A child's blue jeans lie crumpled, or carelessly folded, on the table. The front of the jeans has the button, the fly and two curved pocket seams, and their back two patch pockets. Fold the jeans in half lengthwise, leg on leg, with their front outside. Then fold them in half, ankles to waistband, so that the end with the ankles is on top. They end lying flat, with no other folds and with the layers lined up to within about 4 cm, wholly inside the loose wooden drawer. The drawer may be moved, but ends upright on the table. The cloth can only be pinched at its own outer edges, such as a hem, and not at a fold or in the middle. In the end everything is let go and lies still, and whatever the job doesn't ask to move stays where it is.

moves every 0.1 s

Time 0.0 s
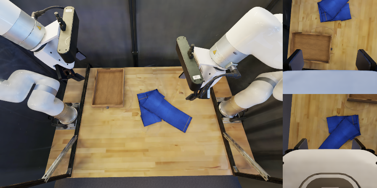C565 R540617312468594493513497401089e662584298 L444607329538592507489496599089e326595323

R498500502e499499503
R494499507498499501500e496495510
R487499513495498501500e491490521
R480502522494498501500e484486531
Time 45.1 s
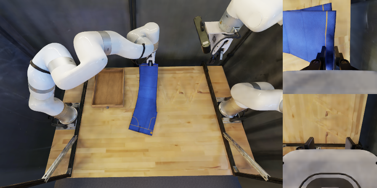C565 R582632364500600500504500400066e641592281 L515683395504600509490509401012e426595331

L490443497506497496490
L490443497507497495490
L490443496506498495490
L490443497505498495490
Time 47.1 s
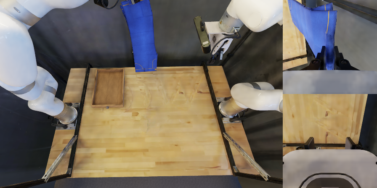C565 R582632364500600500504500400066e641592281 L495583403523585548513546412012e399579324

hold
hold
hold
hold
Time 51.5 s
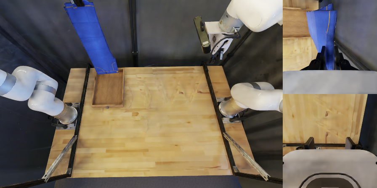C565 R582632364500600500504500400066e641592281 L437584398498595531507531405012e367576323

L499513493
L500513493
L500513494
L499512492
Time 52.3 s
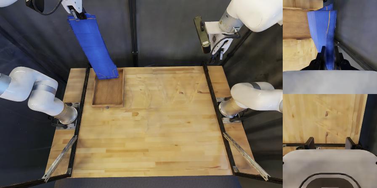C565 R582632364500600500504500400066e641592281 L436594391498595531506531405012e357578322

L499508492
L499506494
L498505494
L498505493
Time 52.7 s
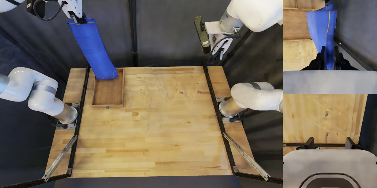C565 R582632364500600500504500400066e641592281 L436597388498595531506531405012e354578322

L499504493
L499504494
L499504495
L499503496
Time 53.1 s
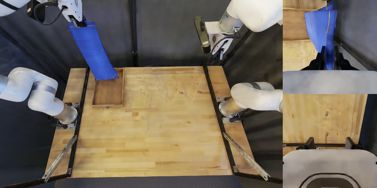C565 R582632364500600500504500400066e641592281 L436599386498595531506531405012e352579321

L499502496
L499502496
L499502497
L499502497
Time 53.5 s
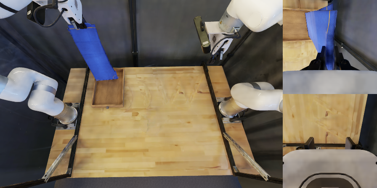C565 R582632364500600500504500400066e641592281 L435600384498595531506531405012e351579321

L500502498
L500502498
L499501498
L499501498
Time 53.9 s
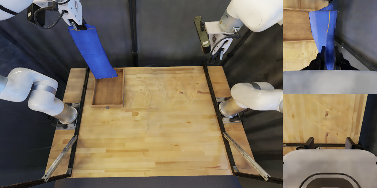C565 R582632364500600500504500400066e641592281 L435601383498595531506531405012e350580321

L499501498
L499501498
L500501498
L500502498
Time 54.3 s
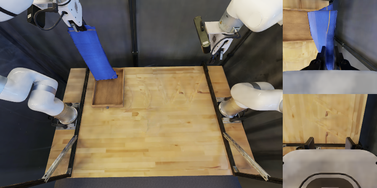C565 R582632364500600500504500400066e641592281 L435601382498595531506531405012e349580321

L499502497
L499501497
L499501498
hold
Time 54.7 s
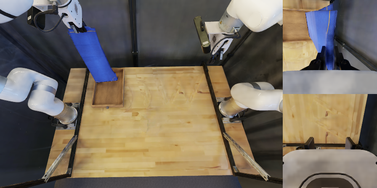C565 R582632364500600500504500400066e641592281 L435602381498595531506531405012e348580321

hold
hold
hold
hold
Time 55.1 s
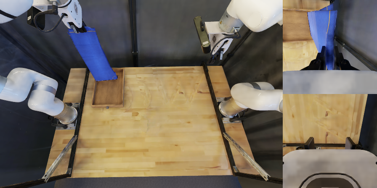C565 R582632364500600500504500400066e641592281 L435602381498595531506531405012e348580321

L502503497e500500499
L505512488498501500490e496501496
L508524475497503500490e491503491
L510535465497504499490e486506487
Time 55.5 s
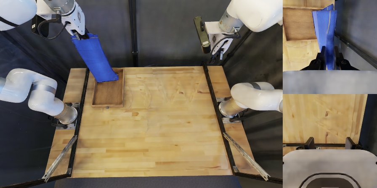C565 R582632364500600500504500400066e641592281 L438609374500596528505528404012e346581318

L509545456496504499490e483508483
L504553453495503501490e483509480
L500557453495502502490e484510478
L497558457496500502490e485511477
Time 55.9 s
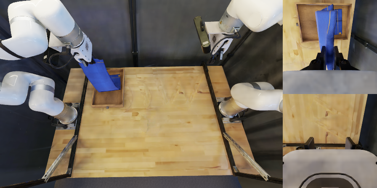C565 R582632364500600500504500400066e641592281 L440630355502598521503521402012e340585310

L493557464497498502490e487511478
L490551471498497502490e489510480
L490539480498497502490e492508485
L493524489e496505491
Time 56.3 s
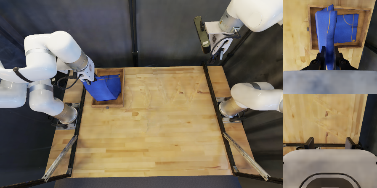C565 R582632364500600500504500400066e641592281 L437649345499599517506517402012e336589303

L496510496e498502496
L499502499
hold
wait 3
L502502502e504498499
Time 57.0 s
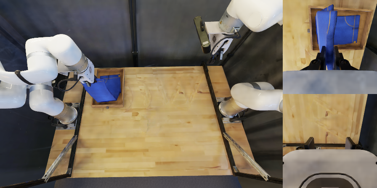C565 R582632364500600500504500400066e641592281 L437650344499599517506517402012e337588301

L508508510500500501490e514492497
L514517520500500503490e528485496
L518528530499500504490e541479497
L519538538498501504490e551477502
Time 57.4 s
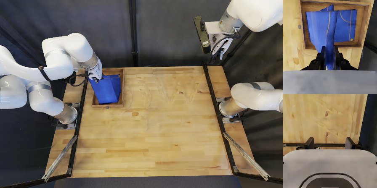C565 R582632364500600500504500400066e641592281 L444658355498598517505517402012e349583301

L515547545496501504490e558478510
L510555550495500504490e562480521
L503561552494499503490e561485532
L496566549493500502490e557491541
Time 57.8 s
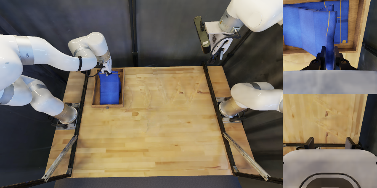C565 R582632364500600500504500400066e641592281 L448680377496599511504512401012e372576309

L489567545493499501490e548497548
L484565538492499499490e538503552
L481558531493498498490e528507549
L479549525495496498490e519508543
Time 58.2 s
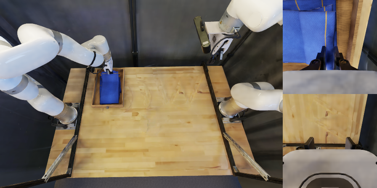C565 R582632364500600500504500400066e641592281 L444702392498600504504504400012e386576327

L483537516496497499490e511508535
L494523504497500499490e505506522
L502509498e503503509
L500502499
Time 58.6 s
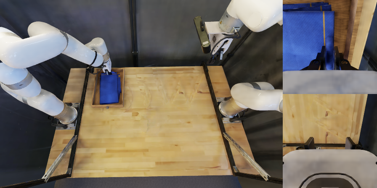C565 R582632364500600500504500400066e641592281 L439712397500600500507500400012e389578336

hold
hold
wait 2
L500500500500500500516
L500500500500500500516
